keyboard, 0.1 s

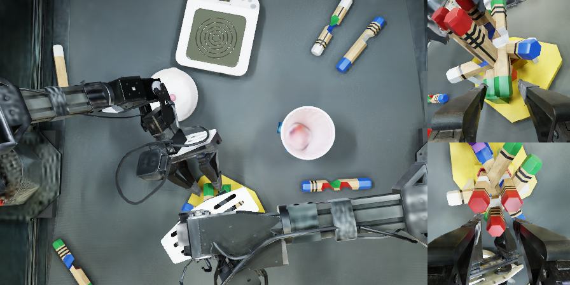R -43 711 -76, 1 100 -1, -85 0 -53, 37. L -56 791 -34, 42 41 -81, -85 48 -21, 37. Camera 863, -5 100 7, 100 6 0

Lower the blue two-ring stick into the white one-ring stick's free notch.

R> d2 r12 w1 e1 L> a5 r4 w8
